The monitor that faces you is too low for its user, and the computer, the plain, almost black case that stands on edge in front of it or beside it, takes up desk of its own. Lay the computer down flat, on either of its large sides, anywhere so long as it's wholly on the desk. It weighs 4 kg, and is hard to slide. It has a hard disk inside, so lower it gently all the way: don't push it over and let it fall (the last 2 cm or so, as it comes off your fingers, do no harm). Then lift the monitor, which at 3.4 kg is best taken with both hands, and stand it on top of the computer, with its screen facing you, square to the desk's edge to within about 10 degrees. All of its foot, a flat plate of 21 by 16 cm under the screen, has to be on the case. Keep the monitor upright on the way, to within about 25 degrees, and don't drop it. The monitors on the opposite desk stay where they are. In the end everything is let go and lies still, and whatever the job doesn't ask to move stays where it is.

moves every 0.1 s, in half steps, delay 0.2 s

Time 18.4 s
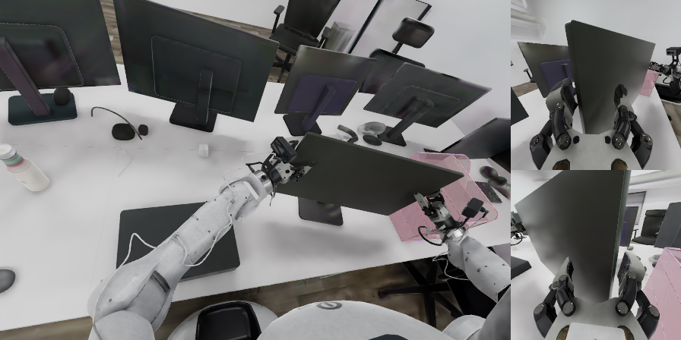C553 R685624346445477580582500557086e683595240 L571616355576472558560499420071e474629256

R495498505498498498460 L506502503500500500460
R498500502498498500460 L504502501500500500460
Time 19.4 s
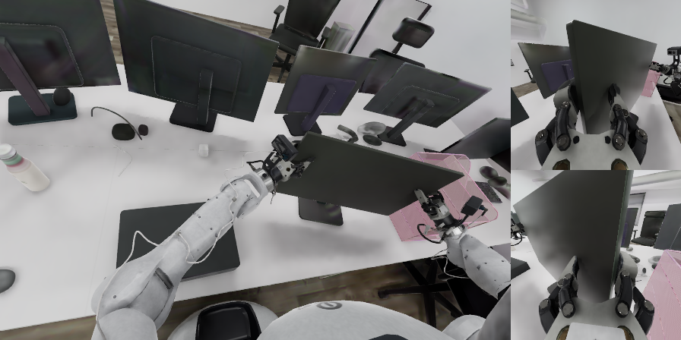C553 R684623348445477580583499556065e683593242 L572615357576472558561499421049e475629257

L509502495
L509502495
L509502495
L509502495
R496494501 L509496495
R496488501 L509488495
R496480501 L509482495
R496474501 L509476495
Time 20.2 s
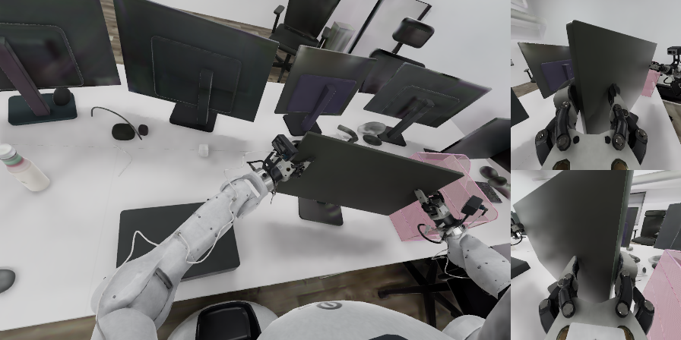C553 R684623348445477580583500556065e683593242 L572615357576472558561499421049e475629257

R496470503 L508470497
R497466504506498503490 L509466495
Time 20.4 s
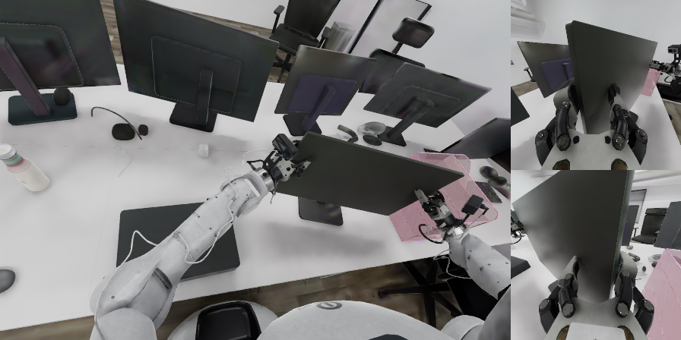C553 R684623348445480581583500556064e683594239 L572615357577474559561499421049e474628257

R496462503508498503490 L509462495504502497490
R495458505507498505460 L509458493505502495490
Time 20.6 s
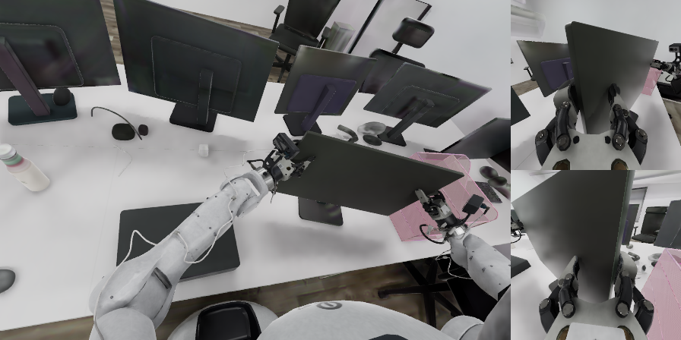C553 R684623347445481581583500556063e683594238 L572615358577475559561499421049e474628258

R495456505507500505460e503492494 L509454491505502495490
R496454503507500505460e503490492 L510448489505502495490
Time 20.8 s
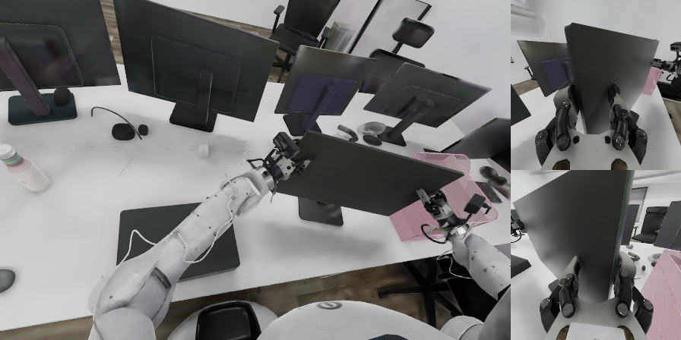C553 R684622347444481581583500556060e683594237 L571615358577476559561499421048e474628258

R492446503510498503460 L506442487507502495490
R488440502510498503490 L502436484507502495490
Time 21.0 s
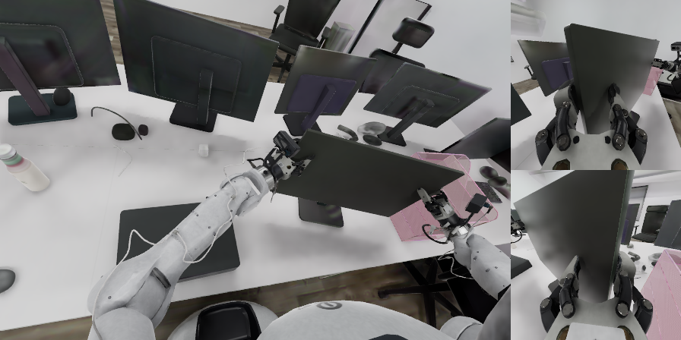C553 R684621347444482581583500556060e683594236 L571614358577476560561499421048e473628258

R476432501509496505490 L491428479507502495490
R466428497511496506490 L481422473507502493490
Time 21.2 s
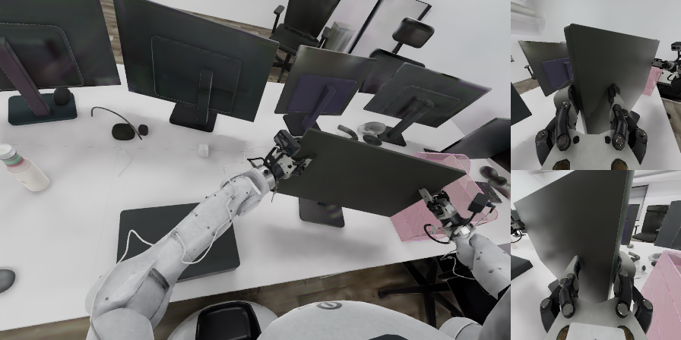C553 R684619347444483581582500557059e683594234 L571612357576477560562499421048e472628257

R450420493511494506490 L466416467509500493490
R443414490511492506490 L457412460509498493490
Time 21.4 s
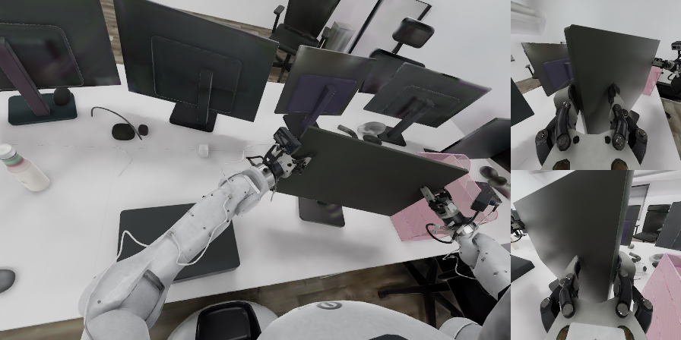C553 R682616346444483581582501557059e683595230 L569609356576477561562499422048e470627256

R437416490511492506490e498490467 L451414457509498493490
R435422489512492504490e500486472 L449418459507500493490
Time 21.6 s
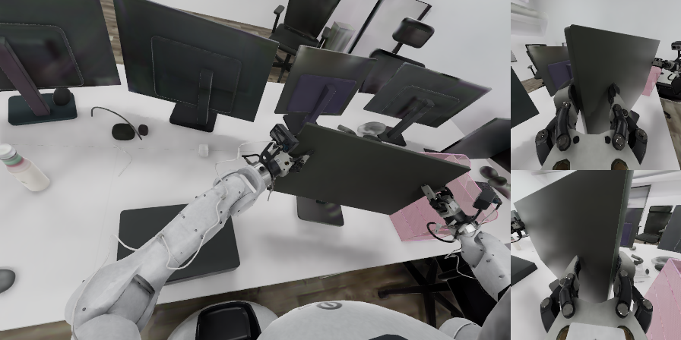C553 R678612345443483580581501558058e683596226 L564605354576477561563499422048e466627254

R439432490510492503490 L454430464507500493490
R439440488507492505490 L455436460507500493490e470502468
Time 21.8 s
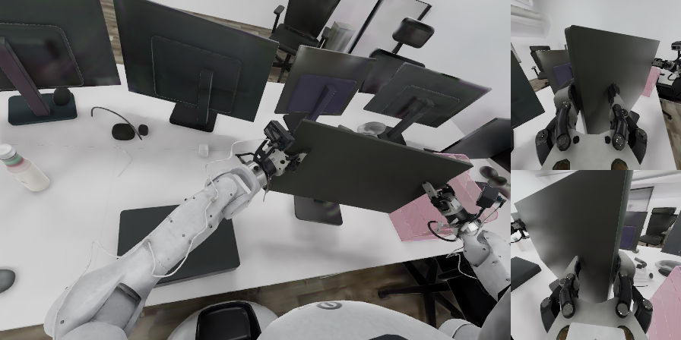C553 R672607344441482579580500560058e683595223 L559600351575477562564499423048e461627251

R433442487507490505490 L449438457507498495490e467502461
R431442485510490503490 L447438459507498495490
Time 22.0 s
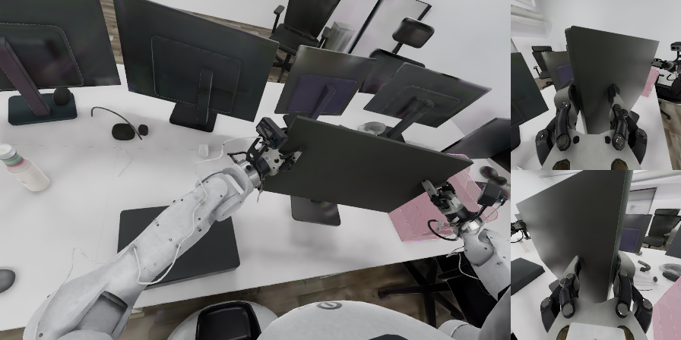C553 R667604343440482578579500561058e682594220 L553597349574477563565499424047e456626248

R429444484510490503490 L445442456509498495490
R425450484510490503490 L443446456509498495490
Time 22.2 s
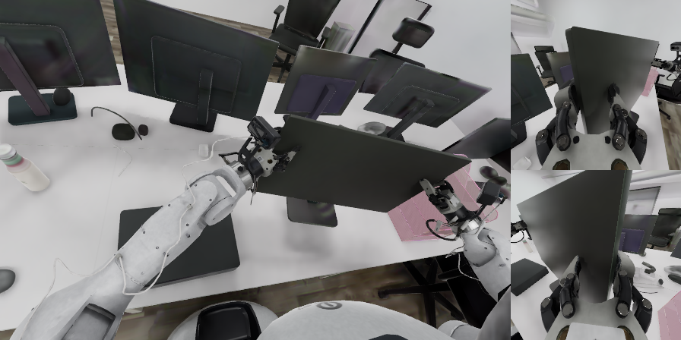C553 R662602342438482577578501563057e682594218 L548595345573477564566498425047e453626244

R430456483508490503490 L447452459509498495490
R430460481508490503490 L447458457509498495490
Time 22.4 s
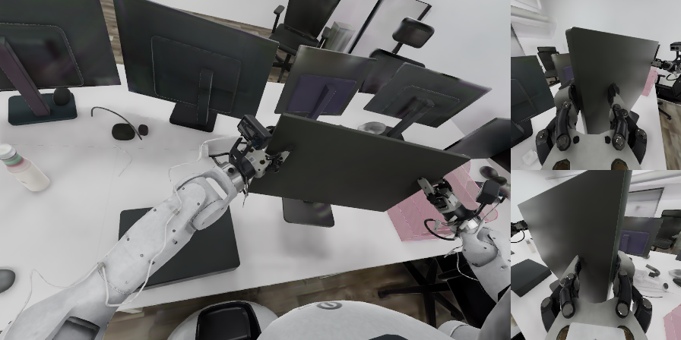C553 R656599340437481575576500565056e682594216 L542592342572477565567499426047e448625240

R426464480507488505490 L442460454507498495490
R428468480507488505490 L445464456507498495490
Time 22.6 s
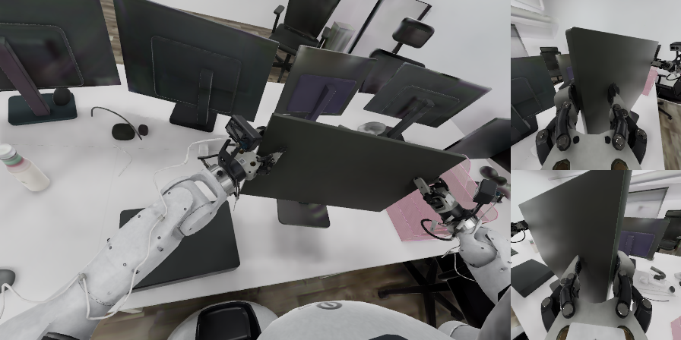C553 R650598339435481574575500566056e681594215 L536591339571476566568499427047e444624235

R430470481508490503490 L447464457509498495490e469484445
R426472478506490503490e495514491 L444466454509498495490e470480441
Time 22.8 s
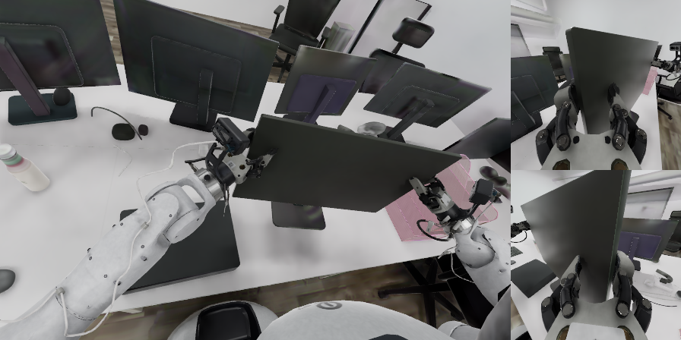C553 R644597337433481572573500568055e681594214 L529591336570477567569498428047e440622230

R430474479506490503490e495514493 L447468457509498495490
R430474479507490505490 L447468457506498497490
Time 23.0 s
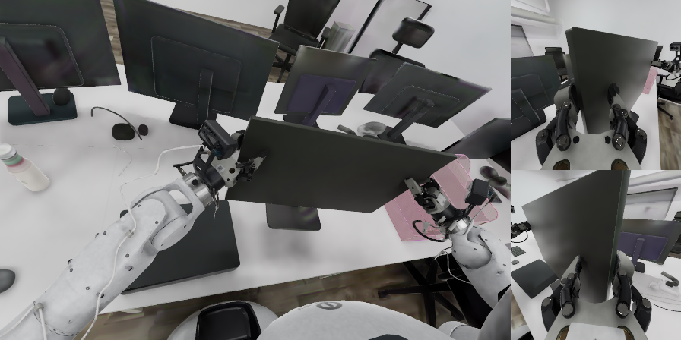C553 R639597336432480571572500569054e681594213 L525590333569476568570498428047e437620226

R426470478507490505490 L444466454506498497490
R428470478507490505490 L447468459508498497490
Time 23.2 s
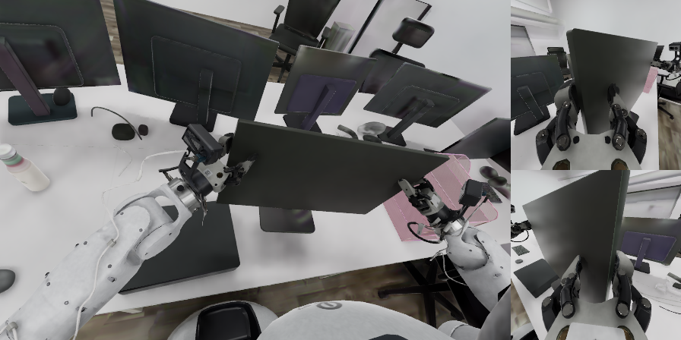C553 R632597334430481569570501571053e680596212 L518590329568476569571498430046e433616218

R430472479508490503490 L449472459508498497490
R427476476506490503490 L445474456506498497490
